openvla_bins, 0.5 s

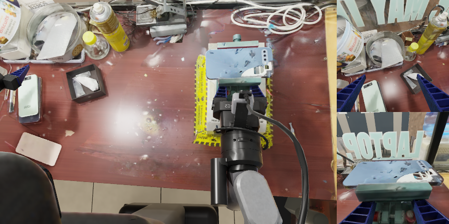R 176 -87 703, 5 -92 38, 99 0 -13, 61. L -432 -133 756, 30 -60 74, 95 23 -20, 103. Camera 883, -13 -23 -97

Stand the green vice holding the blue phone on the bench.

117 120 112 128 128 128 49 128 128 128 128 128 128 255
